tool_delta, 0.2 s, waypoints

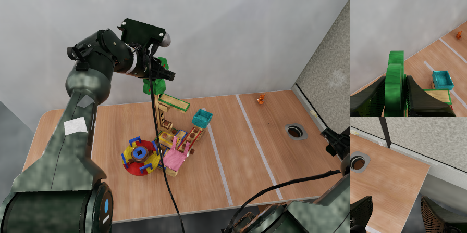R 424 458 205, 45 85 28, 53 0 -85, 58. L -53 364 431, 35 70 62, 88 -2 -48, 22. Camera 657, 0 80 60, 100 0 0

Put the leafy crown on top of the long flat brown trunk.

R500500500500500500501 L502500499501501501478
